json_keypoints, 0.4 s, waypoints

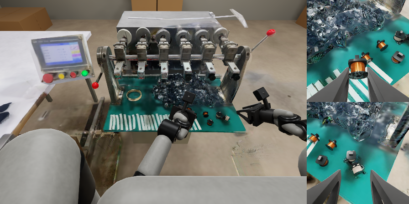R 513 -341 115, 71 41 -57, 50 -87 0, 39. L 520 -99 99, 74 -47 -49, -53 -85 0, 24. Base. Camera 63 58 629, 70 0 -71, 0 -100 0
{"right": {"points": [427.5, -389.9, 182.8, 498.7, -315.5, 114.5, 527.9, -366.6, 114.6]}, "left": {"points": [431.6, -43.4, 158.1, 508.1, -118.1, 99.2, 531.7, -80.4, 99.0]}, "base": [0.0, 0.0, 0.000]}

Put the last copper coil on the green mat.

{"right": {"points": [427.5, -390.0, 182.7, 498.3, -315.1, 114.4, 528.2, -367.2, 114.6]}, "left": {"points": [430.7, -74.7, 134.6, 501.7, -153.5, 75.1, 525.3, -122.2, 74.7]}}
